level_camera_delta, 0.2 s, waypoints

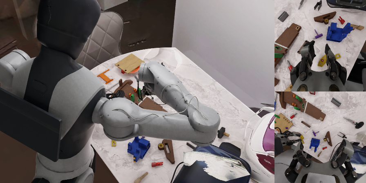R 92 1152 1072, 13 93 35, 97 -4 -24, 121. L -63 1300 1063, 82 51 -27, -30 -1 -95, 31. Camera 1398, 0 72 69, 100 0 0

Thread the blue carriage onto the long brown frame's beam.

R500500500500500500500 L511508482501509500499
